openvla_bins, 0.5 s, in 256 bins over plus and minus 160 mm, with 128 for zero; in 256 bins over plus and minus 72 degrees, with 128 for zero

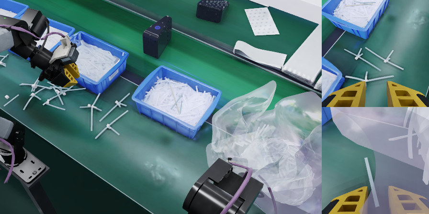R 201 204 1029, 15 -33 93, 98 13 -11, 19. L -254 -85 1046, 73 49 47, -10 76 -64, 20. Camera 932, 0 -64 -77

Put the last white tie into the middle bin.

127 131 130 128 128 127 34 128 128 128 128 128 128 54
